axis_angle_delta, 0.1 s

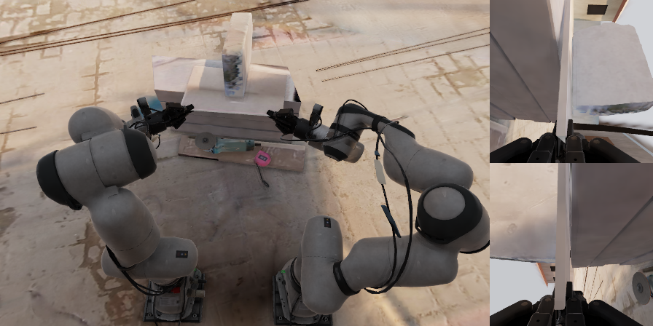R 542 -109 316, 51 86 -3, -4 -1 -100, 9. L 563 197 315, 52 -85 -2, 3 0 100, 10. Camera -140 -28 1172, 48 1 -88, 2 -100 0

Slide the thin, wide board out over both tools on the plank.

right position: -3.8 1.5 0.4; rotation: 0.40 -0.36 0.84 1.2; gripper: 0.0
left position: -3.2 -0.4 0.7; rotation: 0.03 0.02 -1.00 0.9; gripper: 0.0
